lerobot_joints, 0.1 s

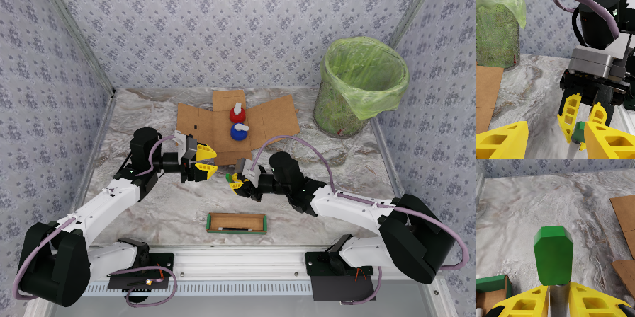R joints 44 77 33 18 -29 -15, 215 14 146, 23 89 -39, 97 -24 3, 13. L joints -17 69 36 15 67 13, 242 74 228, 10 -99 -14, -99 -11 8, 40. Camera -112 -1 853, 50 0 -87, 0 -100 -1
{"right_j1.pos": 43.9, "right_j2.pos": 77.1, "right_j3.pos": 32.9, "right_j4.pos": 18.1, "right_j5.pos": -28.6, "right_j6.pos": -14.6, "right_grip.pos": 14, "left_j1.pos": -16.7, "left_j2.pos": 69.2, "left_j3.pos": 35.7, "left_j4.pos": 14.7, "left_j5.pos": 66.6, "left_j6.pos": 12.8, "left_grip.pos": 43}

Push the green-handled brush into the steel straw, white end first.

{"right_j1.pos": 49.1, "right_j2.pos": 76.4, "right_j3.pos": 43.3, "right_j4.pos": -7.0, "right_j5.pos": -20.1, "right_j6.pos": -20.7, "right_grip.pos": 0, "left_j1.pos": -14.9, "left_j2.pos": 62.3, "left_j3.pos": 33.9, "left_j4.pos": -5.3, "left_j5.pos": 54.6, "left_j6.pos": 19.9, "left_grip.pos": 43}
